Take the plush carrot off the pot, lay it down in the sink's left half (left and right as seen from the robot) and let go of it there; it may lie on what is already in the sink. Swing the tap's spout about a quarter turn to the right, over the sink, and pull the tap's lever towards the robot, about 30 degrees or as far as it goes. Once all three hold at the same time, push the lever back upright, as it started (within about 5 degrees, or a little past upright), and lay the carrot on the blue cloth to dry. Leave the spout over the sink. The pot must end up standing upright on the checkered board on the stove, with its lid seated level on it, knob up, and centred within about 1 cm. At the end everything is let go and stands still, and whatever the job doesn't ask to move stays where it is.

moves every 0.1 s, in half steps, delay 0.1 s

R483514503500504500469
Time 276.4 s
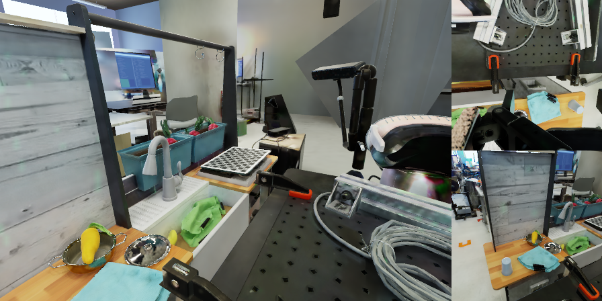C518 R533478330493595471459470414085e615385264

R466528503502508501469
R444546506503514502471
R426560503500518503481
R420564504500520503491
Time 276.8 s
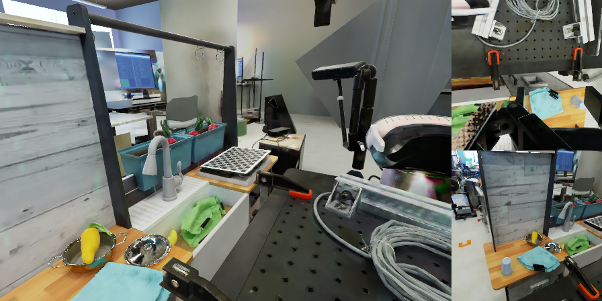C518 R529481331490596472457471415059e613383266

R418568505502522501500
R418568507502522501500
R418568507502522501500
R439550505500516500500
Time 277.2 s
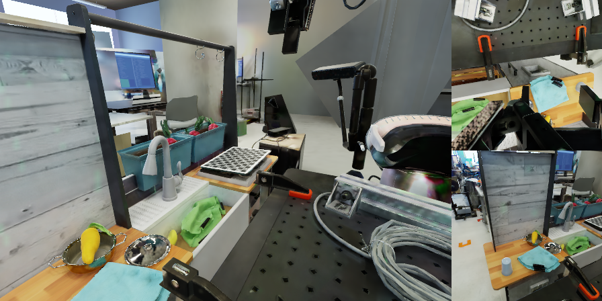C518 R517491332486596474450471419054e606379273

R439550505500518500500
R433552508502520501500
R421558510503522502500
R438546507502516501500
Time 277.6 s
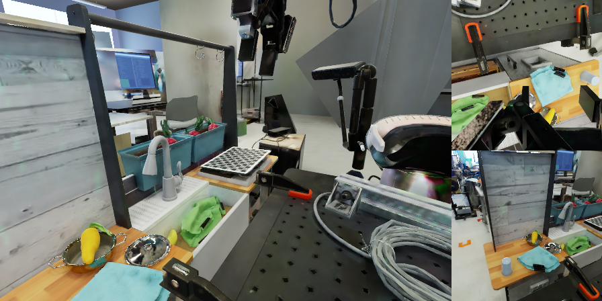C518 R508498333483596476444471423054e597376279

R438552507503516500500
R432552512502518501500
R419558513502520501500
R436546510502516501500
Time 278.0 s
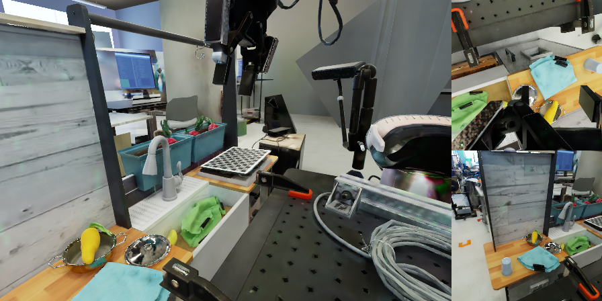C518 R500506333480596478438471427054e587375284

R433552514503516500500
R428554514503518500500
R418560515502520501500
R435548512502516501500
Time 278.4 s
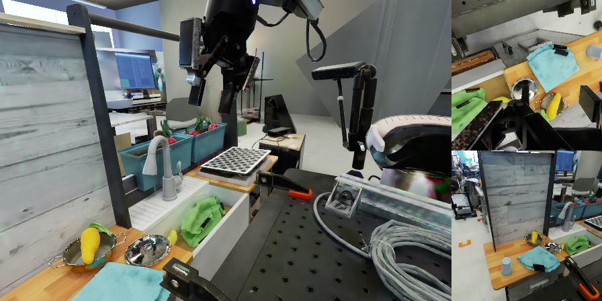C518 R491513334477596481433471432054e575375289

R433554514503516500500
R429558516504516501500
R418564517505518504500
R435552515503512502500
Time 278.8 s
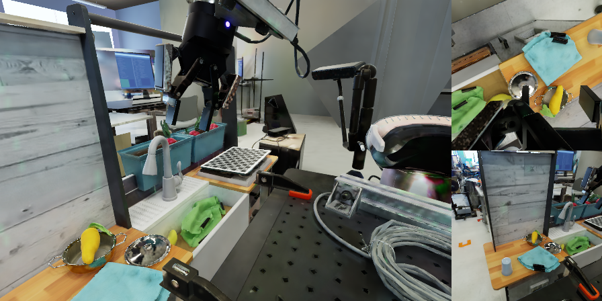C518 R482520335475596484427471438054e563377292

R434558516503512502500
R430560518503514502500
R420564519505516504500
R435552515504512501500
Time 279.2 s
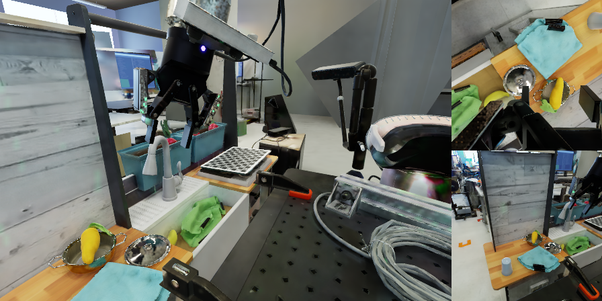C518 R473527336473595486423470444054e551381294

R433558514504512501500
R429560516505514504500
R418566517505518504500
R435554515505514504500
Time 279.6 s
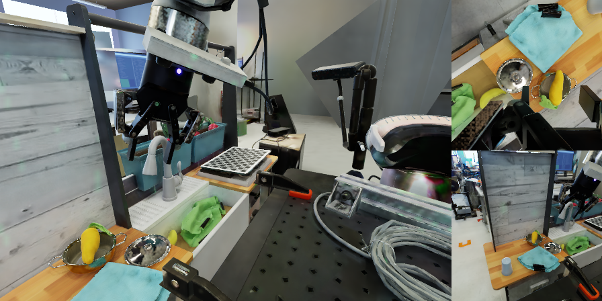C518 R465535337472595489419470449054e540387296

R434560519503512502500
R432562522503512502500
R422568525502512504500
R438556521503510502500
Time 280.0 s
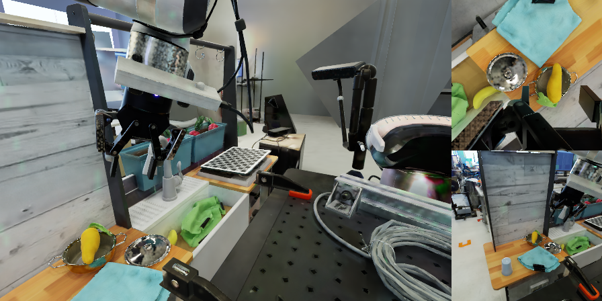C518 R456542338471595492417471453054e530394297

R438562524503508502500
R438562527502506501500
R436562527500506503500
R441558527500506503500
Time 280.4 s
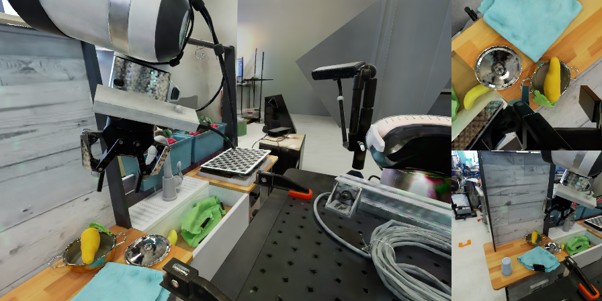C518 R448550340470595494416471454054e522401299

R448552524
R455544522
R460536518
R465530514
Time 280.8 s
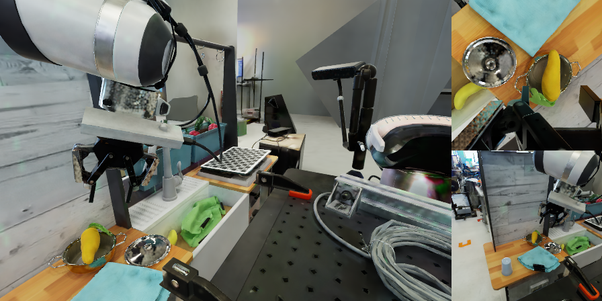C518 R442557343470595494416471454054e517408301

R471526513
R475522511
R477520511
R479520509
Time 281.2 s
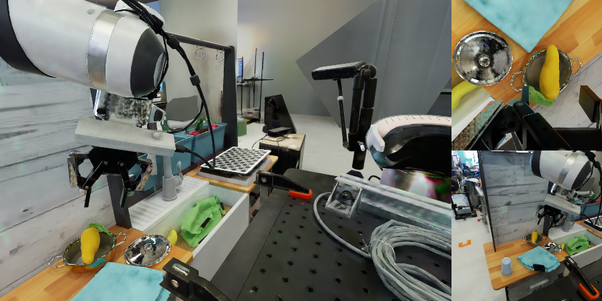C518 R439560344470595495416471454054e514412302

R480520508
R485516507
R489512505
R492508504
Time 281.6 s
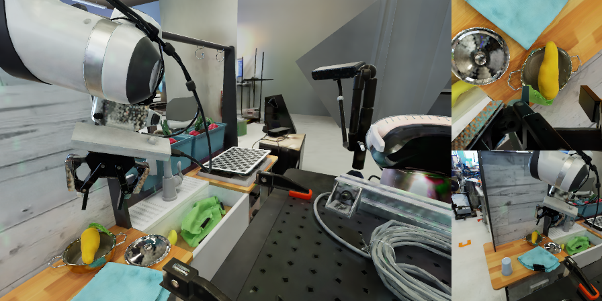C518 R437562345469595495416471455054e513415302

R493506503
R495504504
R496504502
R497504500
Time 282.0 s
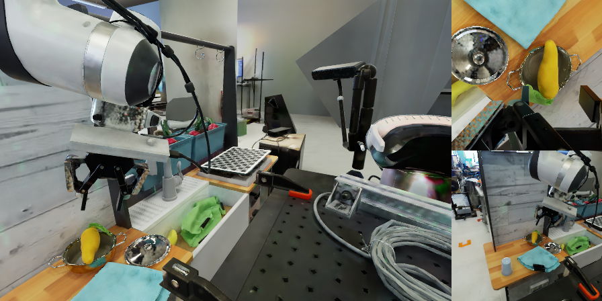C518 R436562345469595495416470455054e513415303

hold
hold
hold
hold
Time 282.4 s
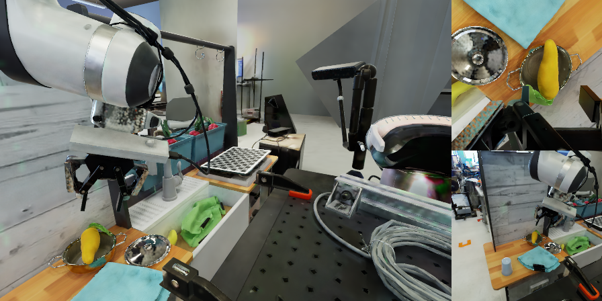C518 R436563345469595495415470456054e512416304

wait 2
R494514501
R487530498500498497500
R475556497
R465578497498496496500
R468568497
R467570498498496496500
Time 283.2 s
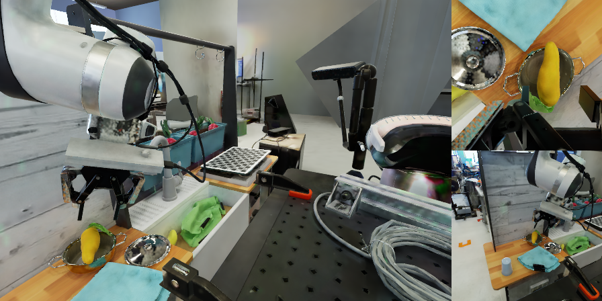C518 R433569345471595494416471455054e510421304

R467570498
R467568498
R468568497
R474556496
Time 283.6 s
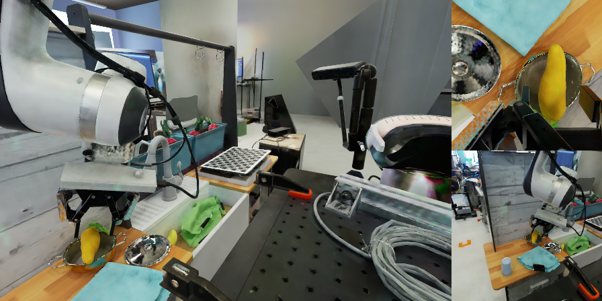C518 R430579345472596493416472454054e506430305

R478544496
R482528497
R487518498
R491508499
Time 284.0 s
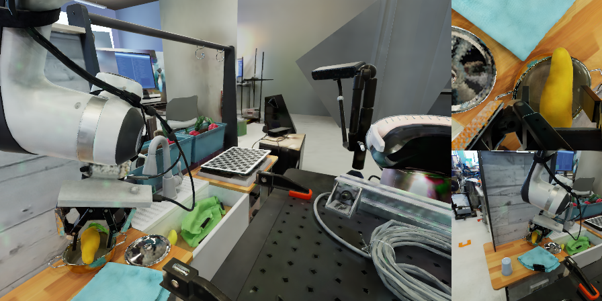C518 R428585344472596493416472454054e504437306

R494504498
R497502498500498500460
R498502496500498500460
R498502496501498498460
